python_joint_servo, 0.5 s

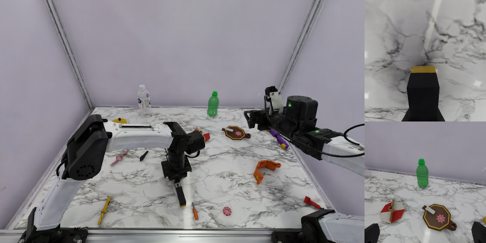R joints 18 63 43 3 2 3, 366 -293 259, 92 24 -30, 25 -97 -3, 94. L joints -61 130 106 -66 1 -77, 212 18 38, 0 1 -100, 28 -96 -1, 22. Camera -174 1 659, 77 -1 -64, 0 -100 1
right.servo_j([0.306, 1.102, 0.744, 0.048, 0.043, 0.049])
right.gripper.move(0.094)
left.servo_j([-1.064, 2.269, 1.846, -1.160, 0.011, -1.340])
left.gripper.move(0.022)

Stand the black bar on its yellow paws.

left.servo_j([-1.018, 2.296, 1.930, -1.195, 0.017, -1.739])
left.gripper.move(0.011)
